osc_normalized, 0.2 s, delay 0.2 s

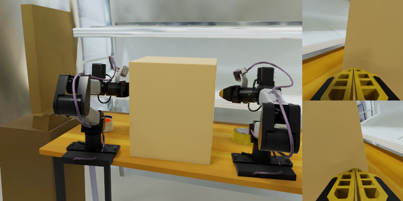R 162 -178 222, 52 84 -12, 81 -53 -22, 0. L 190 177 220, 49 -86 -10, -84 -50 21, 0. Camera -970 -60 461, 96 15 -24, 15 -99 1

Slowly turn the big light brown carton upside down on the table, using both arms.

[-0.048, 0.051, 0.004, 0.015, 0.024, 0.102, 1.00, -0.067, -0.059, 0.011, -0.013, -0.009, -0.118, 1.00]
